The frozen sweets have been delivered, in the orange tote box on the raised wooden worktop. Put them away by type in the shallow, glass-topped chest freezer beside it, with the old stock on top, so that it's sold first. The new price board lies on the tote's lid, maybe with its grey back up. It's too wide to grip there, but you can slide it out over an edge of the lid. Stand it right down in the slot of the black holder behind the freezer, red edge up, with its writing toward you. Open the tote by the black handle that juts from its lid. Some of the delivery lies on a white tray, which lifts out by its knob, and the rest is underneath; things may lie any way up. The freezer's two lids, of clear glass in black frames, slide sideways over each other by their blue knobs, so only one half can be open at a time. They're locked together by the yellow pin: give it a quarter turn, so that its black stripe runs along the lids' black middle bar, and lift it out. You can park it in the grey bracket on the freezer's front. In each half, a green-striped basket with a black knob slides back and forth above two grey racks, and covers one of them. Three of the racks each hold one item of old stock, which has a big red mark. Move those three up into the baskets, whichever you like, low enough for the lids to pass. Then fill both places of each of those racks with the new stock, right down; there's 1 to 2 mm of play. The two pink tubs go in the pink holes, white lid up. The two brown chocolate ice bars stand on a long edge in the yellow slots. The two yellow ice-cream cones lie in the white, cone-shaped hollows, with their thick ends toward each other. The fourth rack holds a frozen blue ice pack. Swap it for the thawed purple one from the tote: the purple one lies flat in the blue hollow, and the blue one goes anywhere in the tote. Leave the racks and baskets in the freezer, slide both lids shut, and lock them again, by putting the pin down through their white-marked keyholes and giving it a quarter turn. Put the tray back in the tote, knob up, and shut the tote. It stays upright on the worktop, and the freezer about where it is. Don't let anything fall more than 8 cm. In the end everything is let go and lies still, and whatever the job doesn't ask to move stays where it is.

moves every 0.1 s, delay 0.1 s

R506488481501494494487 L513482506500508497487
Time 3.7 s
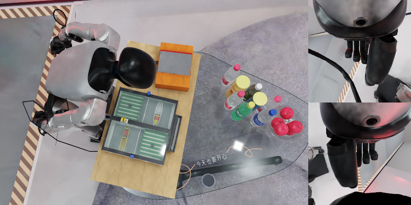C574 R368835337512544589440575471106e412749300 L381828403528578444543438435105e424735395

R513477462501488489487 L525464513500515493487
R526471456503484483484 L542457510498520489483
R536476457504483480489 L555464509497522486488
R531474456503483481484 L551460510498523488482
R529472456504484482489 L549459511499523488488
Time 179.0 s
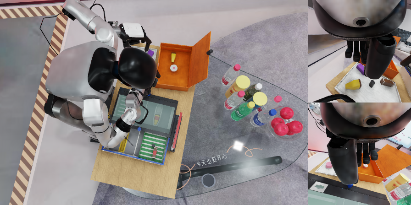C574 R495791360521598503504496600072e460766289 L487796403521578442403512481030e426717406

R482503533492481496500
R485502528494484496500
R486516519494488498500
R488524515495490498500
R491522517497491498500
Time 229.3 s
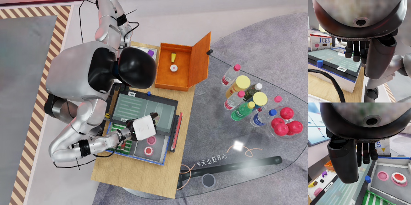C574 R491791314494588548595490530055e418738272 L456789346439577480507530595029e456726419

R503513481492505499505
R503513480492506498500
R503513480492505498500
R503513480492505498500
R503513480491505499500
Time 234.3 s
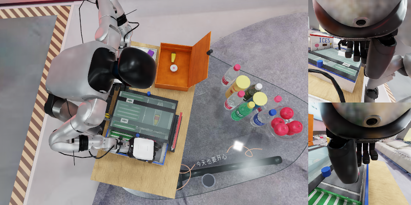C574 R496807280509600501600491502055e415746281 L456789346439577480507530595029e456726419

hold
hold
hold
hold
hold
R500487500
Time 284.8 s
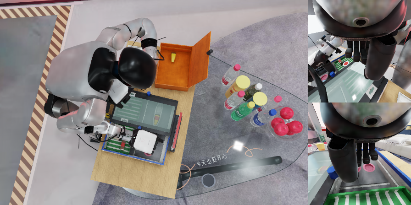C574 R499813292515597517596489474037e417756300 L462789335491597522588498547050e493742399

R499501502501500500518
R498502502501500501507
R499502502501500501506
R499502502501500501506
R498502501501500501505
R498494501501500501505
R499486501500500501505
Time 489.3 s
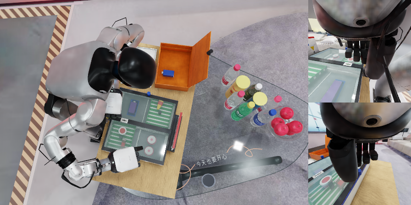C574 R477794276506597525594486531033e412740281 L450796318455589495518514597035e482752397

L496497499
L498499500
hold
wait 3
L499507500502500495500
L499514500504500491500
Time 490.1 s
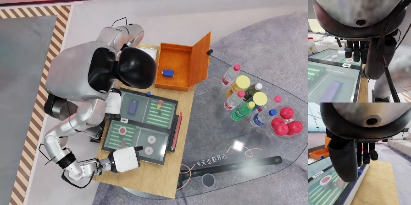C574 R477794276506597525594486531033e412740281 L449795318455589495519515597035e481753396

L501520500505500487500
L502522501506500486500
L503514500504500491500
L503508501503500495500
L502503502501500498465
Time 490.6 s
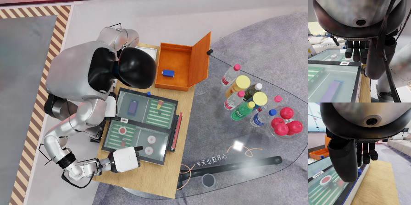C574 R477794276506597525594486531033e412740281 L448801317467595501522506597035e477757393

L501502501500500499465
L500501500500500499488
L500501500500500500488
L500501500500500500488
L500497501500500502490
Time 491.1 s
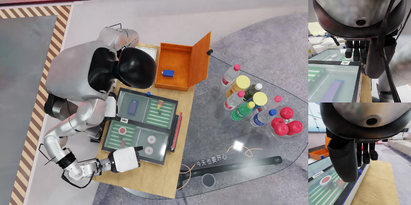C574 R477794276506597525594486531033e412740281 L448801317468595501522506597016e477757393

L501493501499500503490
L501489501499500505490
L501486500498500506490
L502483500498500509490
L502481501497501512490
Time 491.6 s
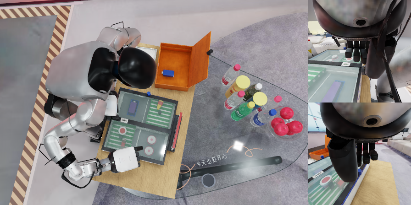C574 R477794276506597525594486531033e412740281 L449798318462593500521509597016e481754395

L505478497496501512490
L508479496497500511490
L515482491498501504490
L523486490500501497490
L528491489501500493490
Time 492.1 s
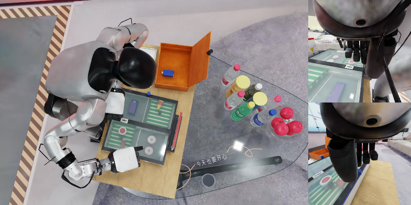C574 R477794276506597525594486531033e412740281 L455791317454589499521512597016e488749396

L527493489502500492490
L521494490500500494490
L519495491500499495490e503499497
L518496493500499495490e502499499
L519497492500499494490
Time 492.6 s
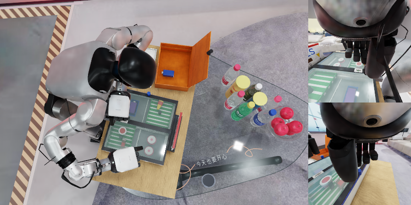C574 R477794276506597525594486531033e412740281 L462790314462592502522508597016e492748393

L517497493500499495490
L515497493499499496490
L513497494499499497490
L511499494499499497490
L511502494499499497490
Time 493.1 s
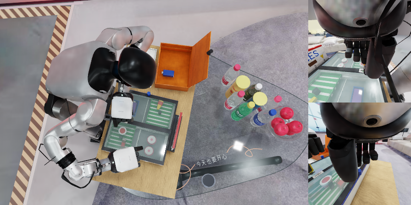C574 R477794276506597525594486531033e412740281 L466791313466594503523505597016e493748392

L510503494498499497490
L509502494498499497490
L507499495
L506497496
L505496496
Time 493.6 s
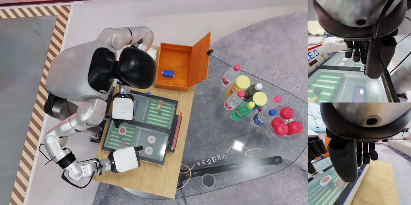C574 R477794276506597525594486531033e412740281 L466793313467594503523505597016e493748391

L506496496
L505496496
L506497496
L505497497
L503498498
hold
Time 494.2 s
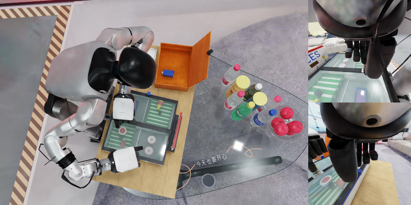C574 R477794276506597525594486531033e412740281 L468792312469595502523506597016e493748391

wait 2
L500503500
L500505500
L500506500
L499506501
L498506501
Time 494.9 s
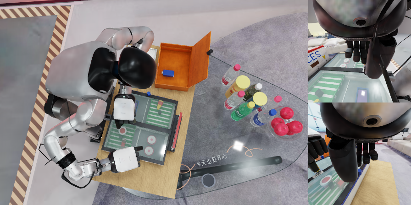C574 R477794276506597525594486531034e412740281 L469793312469595501523506597016e493748391

L497506501
L496506502
L496505501
L496505502
L496505502
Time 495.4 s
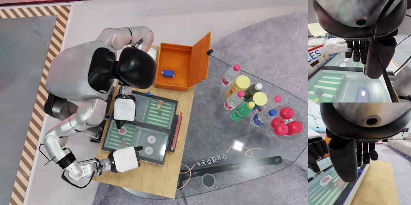C574 R477794276506597525594486531034e412740281 L469794312469595501522507597017e493748391

L496504502
L496504502
L496505502
L496505502
L496504502
L496505502
L496505502
L496504502
L496504502
L496505502
L496504502
L496503502
L495502502
L495502502
L494502502
L494502502
L494502502
L495503502
L495503502
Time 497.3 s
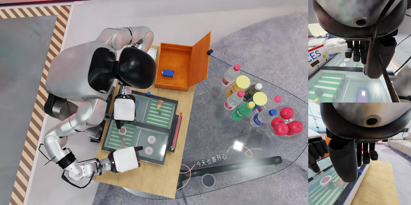C574 R477794276506597525594486531034e412740281 L469794312469595500522506597017e493748391

L496504502
L497504502
L497504502
L497504502
L497504502
L497504502
L497504502
L497504502
L497504502
L497504502
L497504502
L497504502
L497504502
L497504502
L497504502
L497502502
L497501502
L497499502
L497497502
L498498501
hold
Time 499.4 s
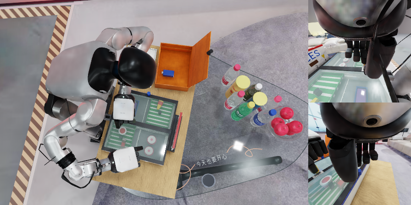C574 R477794276506597525594486531034e412740281 L467793312469595502523506597017e493748391

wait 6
L501500499
L501500499
L501501500
L502502500
L502502500
L501503501
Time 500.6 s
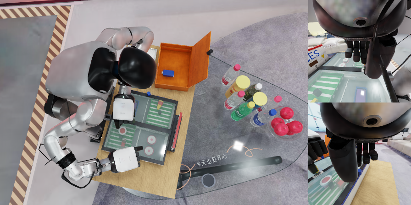C574 R477794276506597525594486531034e412740281 L468794312468595502523506597017e493748391

L501502500
L501503501
L500503501
L499503501
L499503501
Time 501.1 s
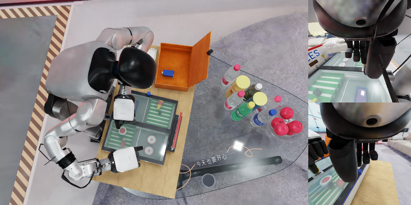C574 R477794276506597525594486531034e412740281 L468794312469595502523506597017e493748391

L499502501
L499502501
L499501501
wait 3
L499501501
L499502501
L500502500
L500503500
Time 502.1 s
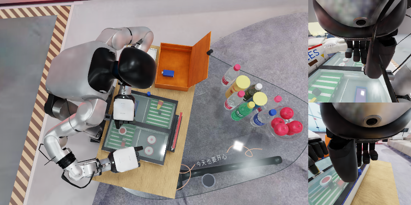C574 R477794276506597525594486531034e412740281 L468795312468595501523506597017e492748391

L500503501
L500503501
L499503501
L499503501
L500504501
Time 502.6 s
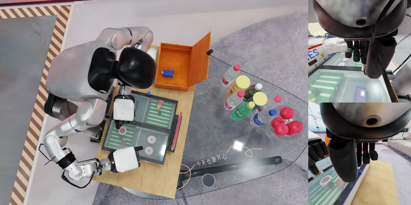C574 R477794276506597525594486531034e412740281 L468795312469595501523507597017e492749391

L500504501
L499504501
L499504501
L499505501
L499505501
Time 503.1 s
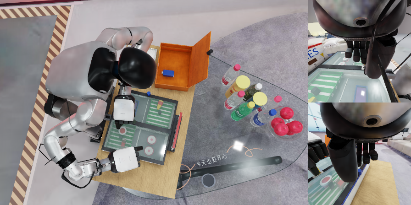C574 R477794276506597525594486531034e412740281 L468797312469595501523506597017e492749391

L499503501
hold
hold
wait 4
L500501500501505501490
L501501500501510501490
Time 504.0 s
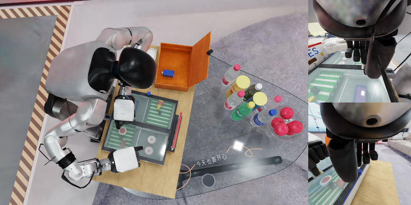C574 R477794276506597525594486531034e412740281 L468797312468595502524506597017e493748391

L501501500500516500490
L501501499500519500490
L500501500501520500490
L500501500501520501490
L500501499501520502490
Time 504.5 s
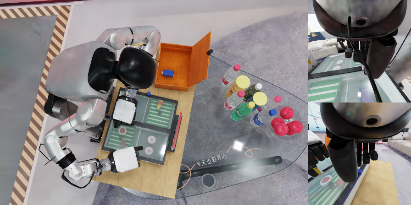C574 R477794276506597525594486531034e412740281 L467797312472595511551506586017e501741387

L500501499501521502490
L499501499501521502490
L500500498500520501490
L500501499501519501490
L500501499501519501490
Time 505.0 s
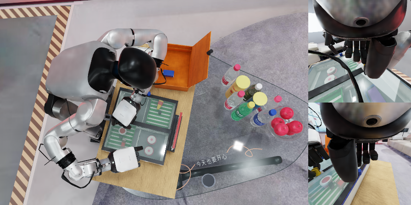C574 R477794276506597525594486531034e412740281 L467797312477595520577505563017e506735377

L500501499501519502490
L499501499501520502490
L499500498501520502490
L500500498501520501490
L501501499501519500490
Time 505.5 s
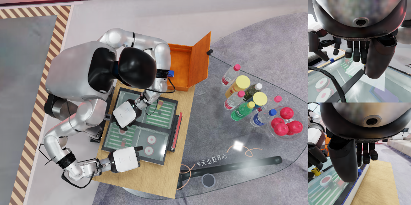C574 R477794276506597525594486531034e412740281 L466797312485595527594505535017e508731364

L499500498500519501490
L501502499501519501490
L501501498501519501490
L497499498501519502490
L501501498501519500490
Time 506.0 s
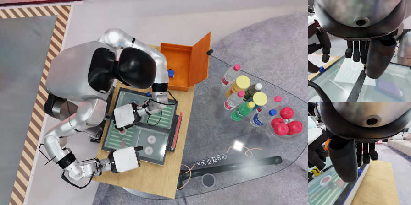C574 R477794276506597525594486531034e412740281 L466797313494595531600505502017e503728349

L500501498500519500490
L501501498500519500490
L499500497500511501490
L503502497500503500490
L498500497
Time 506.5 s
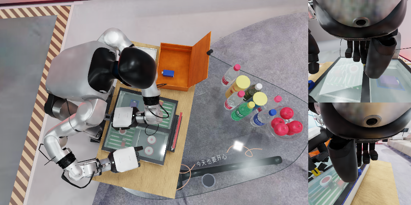C574 R477794276506597525594486531034e412740281 L465797314502595533597506478017e496728338

L500500496
L500500496
L500500496
L500500496
L499500496
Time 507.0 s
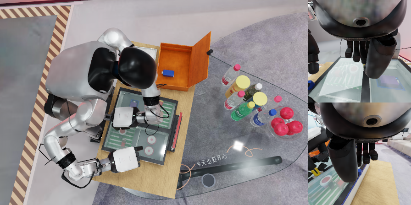C574 R477794276506597525594486531034e412740281 L465797314501595532597506478017e496728338

L500500496
L500500496
L500500495
L500500496
L500500496
L499500496
L499500495
L500500497
L500500499
L500500499499499500535
L500500498500498500535
L500500498500498500523
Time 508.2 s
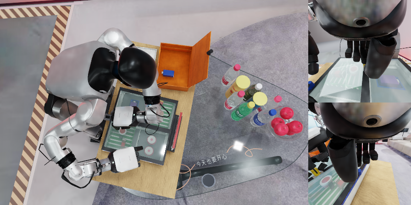C574 R477794276506597525594486531034e412740281 L465798315502594533597506477036e496728339

L502498493498497500507
L502497493498498500505
L502496492498497500500
L502496493499497500500
L501484494
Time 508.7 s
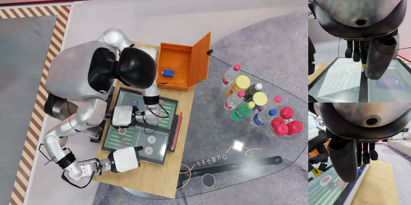C574 R477794276506597525594486531034e412740281 L464797315501595532597507477038e498727341

L502473496
L499473501497492503500
L494479506495485506500
L493485506493480508500
L489487504493481508500
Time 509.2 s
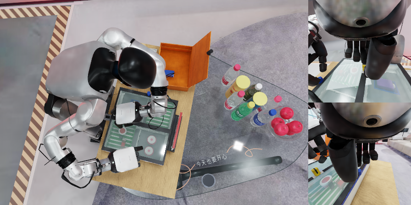C574 R477794276506597525594486531034e412740281 L468790316494596529600508496038e505723351

L489489502492481508500
L492489501492480507500
L491489501491481507500
L492488500491480507500
L493487500491480507500
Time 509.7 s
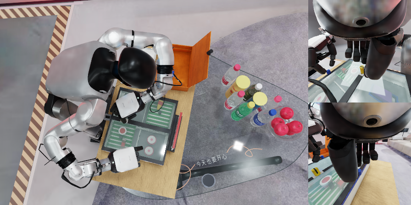C574 R477794276506597525594486531034e412740281 L467788319478596515595518527038e509726373

L495488500491480506500
L494488501491480506500
L494488501491480506500
L494487500491480506500
L495488501491480505500
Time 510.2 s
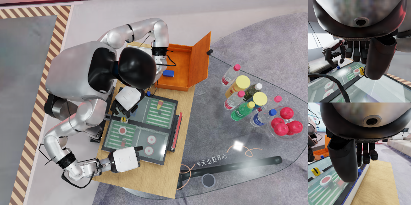C574 R477794276506597525594486531034e412740281 L467785321466594497578530555039e504728392

L496490503491480504500
L495490504492480504500
L494489504492480504500
L493490506493480504500
L493490507493480504500
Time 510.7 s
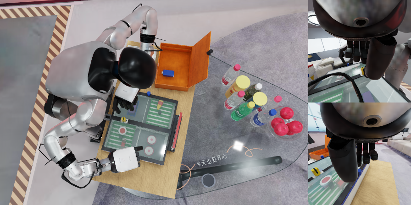C574 R477794276506597525594486531034e412740281 L468784325465591477553539575039e494729405

L493490507493480505500
L493491509494480505500
L493492510495479504500
L492492512497479504500
L492491512497479504500
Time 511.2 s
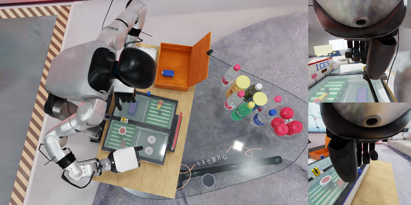C574 R477794276506597525594486531034e412740281 L468784330470588463521544587039e484730412

L493492513497479504496
L492493514498478504500e471508509
L491495516500479504500e470508508
L494496517501479503500
L496497517501479503500
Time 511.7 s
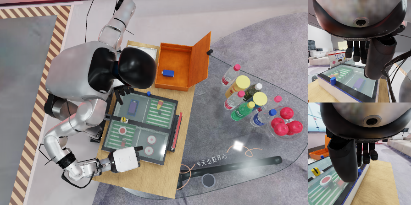C574 R477794276506597525594486531034e412740281 L468785338479587456487542590039e472733415

L493499520502479505500
L493501523504479506500
L494502524504479506500
L495502524504479506495
L496504525504479506495
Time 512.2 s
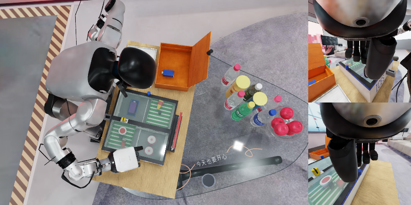C574 R477794276506597525594486531034e412740281 L469789349490589456455535582038e461735416

L497505526503479507500
L498505527502478507500
L501507529502478508500
L504508530502478508500
L507510530501478508500
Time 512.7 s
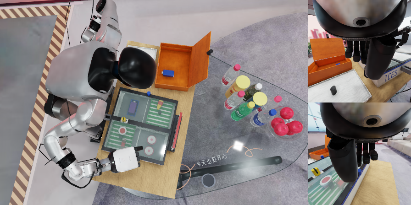C574 R477794276506597525594486531034e412740281 L473794363498592461427525564036e453734416

L508510530500478508500
L503506519499486507500e489487502
L503506519499486507500e489486502
L508506521500484506500
L506506516500487505500
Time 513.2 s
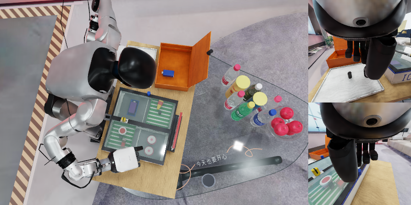C574 R477794276506597525594486531034e412740281 L479799376501593464411518542036e450730417

L502507517500487506500
L500507517499487506500
L500508518500487507500
L497505510499492505500e491494500
L496505507499494505500e490495499
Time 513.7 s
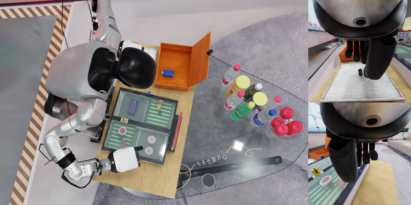C574 R477794276506597525594486531034e412740281 L484803385503594466404512524036e450730417

L498503505499495503500
L499504505500496503500
L495504505500496504500
L494504504500497504500
L494503503499497503500
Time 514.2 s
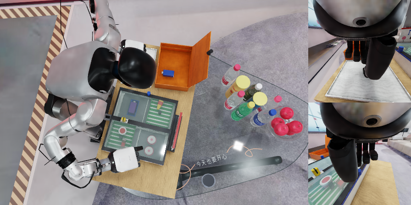C574 R477794276506597525594486531034e412740281 L486806389504594467402510516036e448729416

L494504502499497503500
L494504502499497503500
L494502501500498503500
L493501499
L492500497
